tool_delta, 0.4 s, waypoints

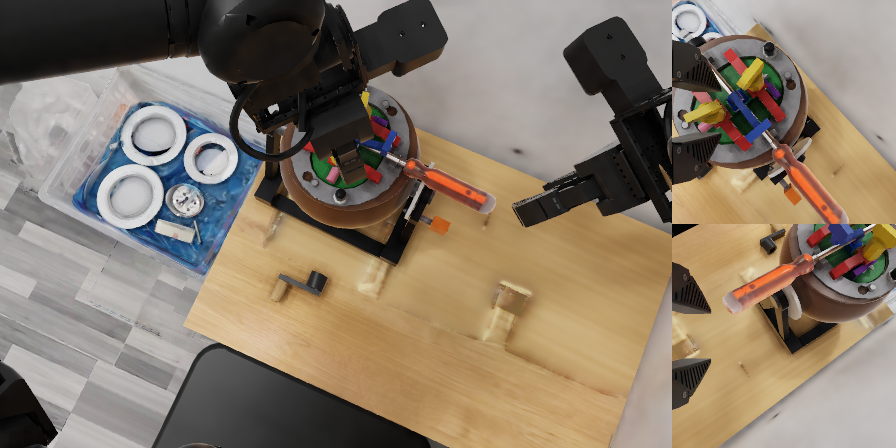R 232 647 175, -25 97 4, 84 19 51, 43. L 6 631 236, 9 99 10, 39 6 -92, 40. Camera 884, 0 97 23, 100 0 0

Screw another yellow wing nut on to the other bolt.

R500500500500500500501 L501501499500500500470
